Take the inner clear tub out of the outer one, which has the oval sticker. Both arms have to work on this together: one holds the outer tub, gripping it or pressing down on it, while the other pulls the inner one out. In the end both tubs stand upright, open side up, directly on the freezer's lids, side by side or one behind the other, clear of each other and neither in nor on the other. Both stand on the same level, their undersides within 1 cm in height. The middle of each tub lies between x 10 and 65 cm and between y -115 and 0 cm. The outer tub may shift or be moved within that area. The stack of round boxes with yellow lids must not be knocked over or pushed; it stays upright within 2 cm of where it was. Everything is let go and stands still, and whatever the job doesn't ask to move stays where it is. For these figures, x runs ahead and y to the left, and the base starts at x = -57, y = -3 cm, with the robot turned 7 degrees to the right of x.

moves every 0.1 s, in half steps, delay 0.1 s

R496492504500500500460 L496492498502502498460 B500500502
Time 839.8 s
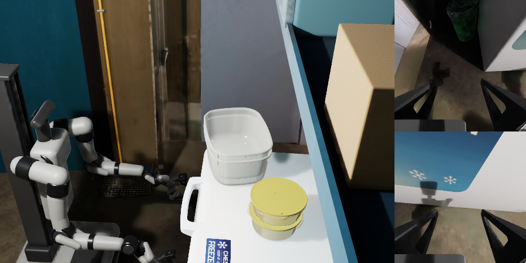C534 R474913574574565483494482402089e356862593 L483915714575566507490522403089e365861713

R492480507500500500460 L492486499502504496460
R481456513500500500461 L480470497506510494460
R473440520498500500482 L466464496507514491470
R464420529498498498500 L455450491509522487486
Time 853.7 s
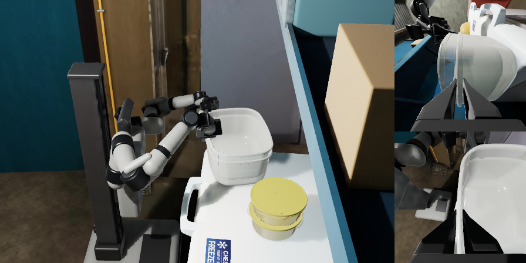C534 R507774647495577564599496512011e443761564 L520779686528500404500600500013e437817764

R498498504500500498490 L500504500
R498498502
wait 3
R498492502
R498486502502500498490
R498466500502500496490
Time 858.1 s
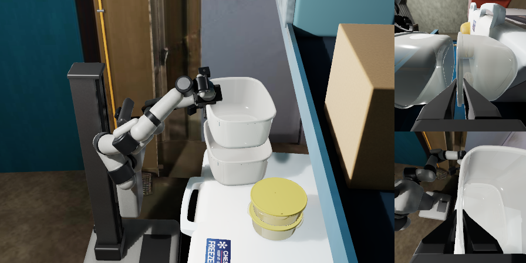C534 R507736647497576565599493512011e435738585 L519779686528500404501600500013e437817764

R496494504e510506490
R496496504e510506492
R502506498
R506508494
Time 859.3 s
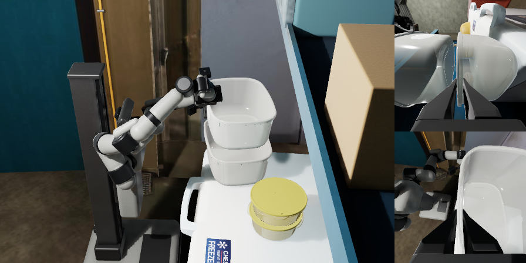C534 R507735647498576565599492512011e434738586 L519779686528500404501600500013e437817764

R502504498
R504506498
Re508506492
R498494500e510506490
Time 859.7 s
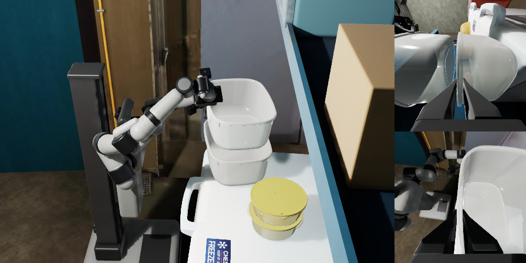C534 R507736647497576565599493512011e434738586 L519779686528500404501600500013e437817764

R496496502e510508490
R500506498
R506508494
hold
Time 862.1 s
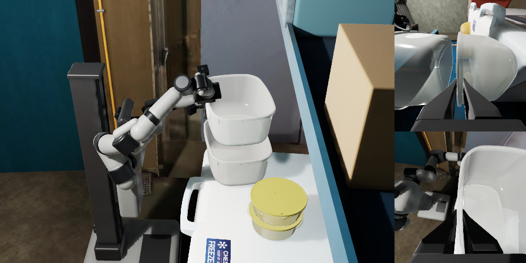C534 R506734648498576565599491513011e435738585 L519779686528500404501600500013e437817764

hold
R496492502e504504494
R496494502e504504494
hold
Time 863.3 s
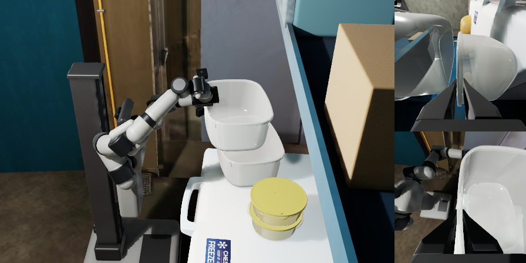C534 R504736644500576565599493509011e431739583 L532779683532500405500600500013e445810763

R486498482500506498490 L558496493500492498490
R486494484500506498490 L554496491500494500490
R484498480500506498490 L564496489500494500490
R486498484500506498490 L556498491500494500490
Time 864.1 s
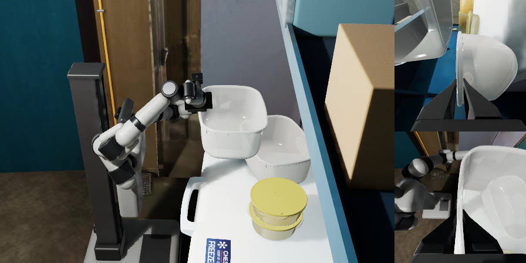C534 R499736635505576565600493500011e423740580 L557779681542501409500600501013e464812752

R482500482500506500490 L562496483498496498490
R484500484500506500490 L552496487498496498490
R486498482500506500490 L546494481498498498490
R484500482498506500490 L556496481500496500490
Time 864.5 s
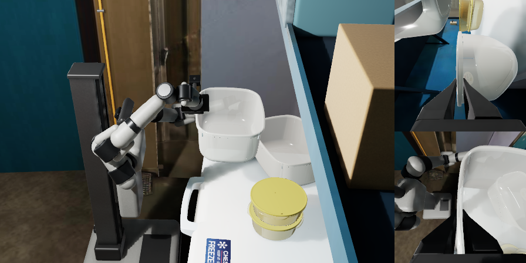C534 R497736632508576564600493495011e419741578 L568779680546500411500600501013e472812744

R482504482498506500490 L558496483
R484504486 L542496481498498498490
R488528492500502500490 L526494483
R492552496 L516496488
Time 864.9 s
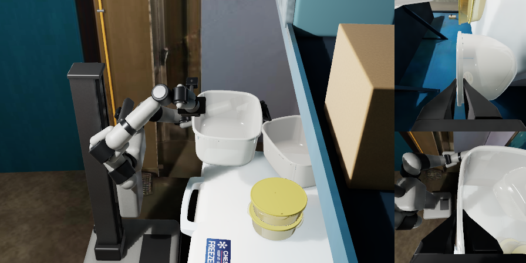C534 R494738629510576564599493492011e415742577 L579779678550501413500600501013e478810737

R498566498 L506494494
R502568496 L500496498
R500566498 L498496498
R500568498 L498494498
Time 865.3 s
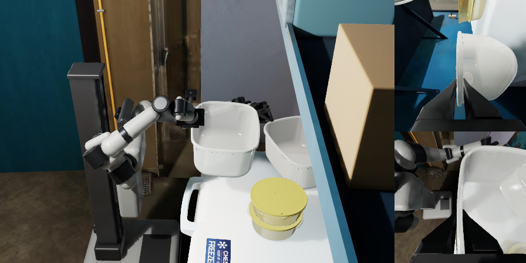C534 R493751628510577563599494491011e410746574 L580779677550501413500600501013e480809735

R502568498 L498496498
R502570500 L498496498
R502568500 L498496498
R500560500 L498496498
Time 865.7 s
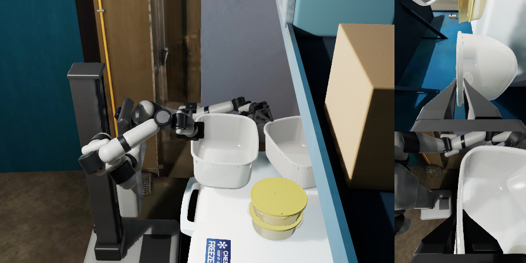C534 R493766628510577563599494491011e406749572 L580779677549501413500600501013e480809735

R500548500 L498496498
R500532502 L498496498
R502526502 L498496498
R502524502 L498496498
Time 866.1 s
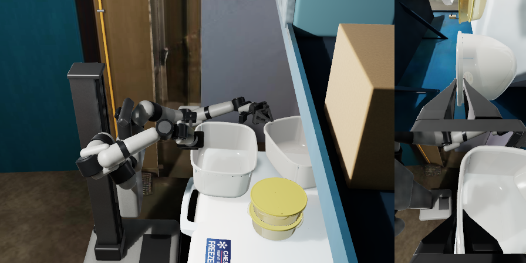C534 R493775628510577563599495491011e404752570 L580779677549501413500600501013e480809735

R502524502
R502520500
R502516500
R502512500
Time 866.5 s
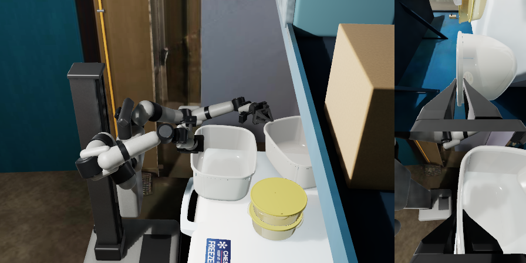C534 R493779628509577564599495491011e404753570 L580779677549501413500600501013e480809735

R502512502
R502514502
R502514502
R502510502
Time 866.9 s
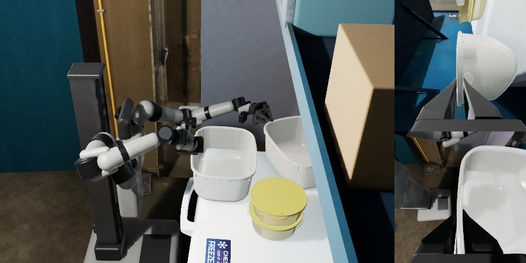C534 R493781628510576564599494491011e403753570 L580779677549501413500600501013e480809735

R500506500
R500506500
R500506500
R500506502
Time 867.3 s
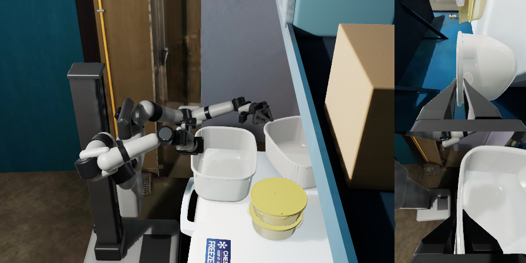C534 R493781628511576564599493491011e403753569 L580779677549501413500600501013e480809735

R500504502
hold
hold
R500502500500500500524 L500500500500500500538
R500502500500502500524 L500502500500500500538
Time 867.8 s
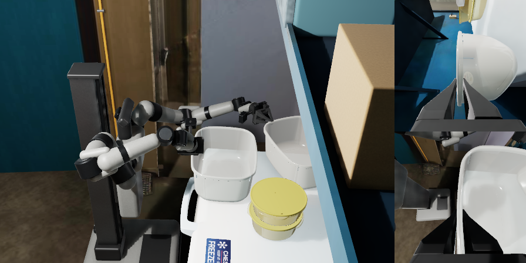C534 R493781628511577563599493492012e403753569 L580779677549500413500600501016e480809735

R500500500500502500519 L500502500500500500530
L500502500502500500510
hold
hold
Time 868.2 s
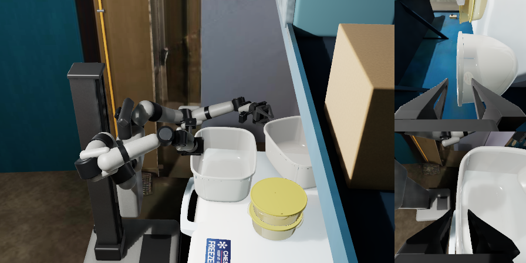C534 R493782628511577563599493492033e403753569 L580779677549500413501600501048e480809735

hold
R500486500 L492502518
R500470500 L483502532
R500444500 L473502553
R500428502 L471504567
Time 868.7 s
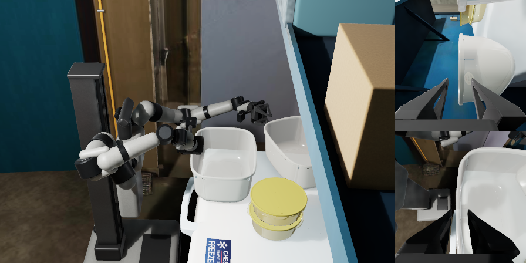C534 R493779628511577563599493490033e403753570 L577778679548499412501600500048e478809737

R500442504 L477506555
R498440504 L481486542
R498424502 L479464538
R500426502 L487450528
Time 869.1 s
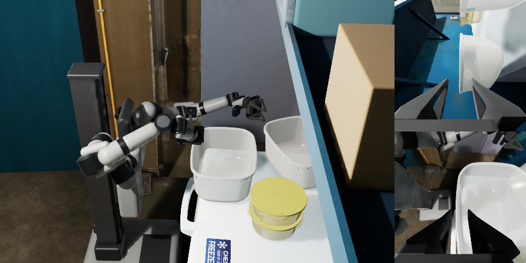C534 R494766628511577563599494490033e405750571 L573777689548500413500600500048e474809743

R498450504 L496448514
R498482502 L498466500
R500494500 L502490502
L504502502
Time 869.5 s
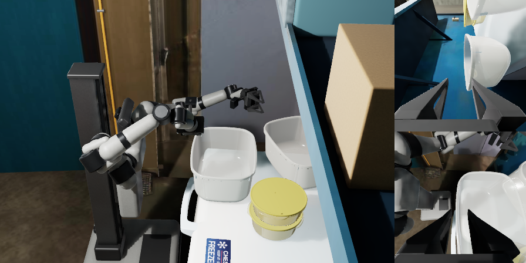C534 R494758628511576564599493490033e407748572 L571769691548500412502600501048e473805745

L504502502
L502502502
L502502504
L504500504
hold
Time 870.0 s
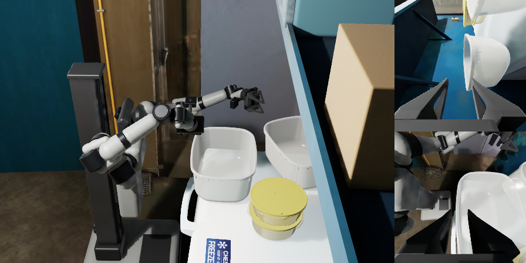C534 R493757628511576564599493491033e407748573 L571769691548501412501600501048e473805745

hold
hold
hold
hold
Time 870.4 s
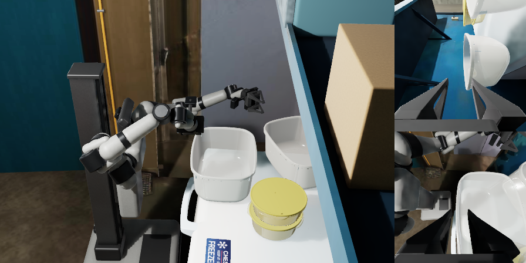C534 R493757628511576564599493491033e408748573 L571770692549501413501600501048e473805745

hold
hold
hold
hold
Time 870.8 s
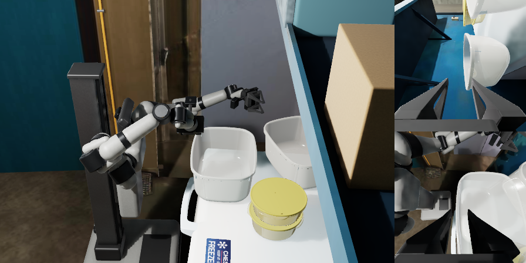C534 R493757628511576564599493491033e408748573 L571770692549501413501600501048e473805745

hold
hold
hold
hold
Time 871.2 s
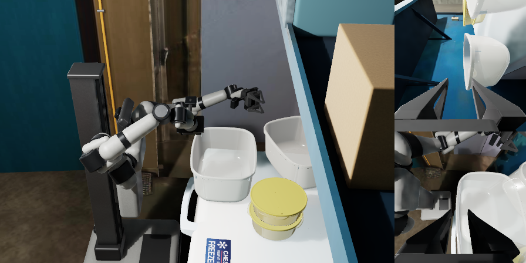C534 R493757628511576564599493491033e408748573 L571770692549501413501600501048e473805745

hold
hold
hold
hold
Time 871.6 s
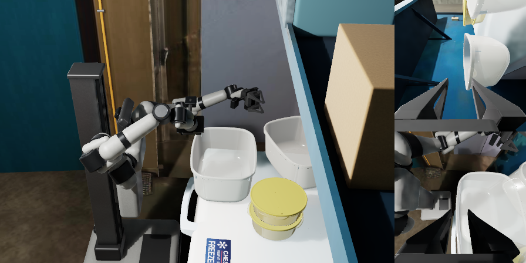C534 R493757628511576564599493491033e408748573 L571770692549501413501600501048e473805745

done
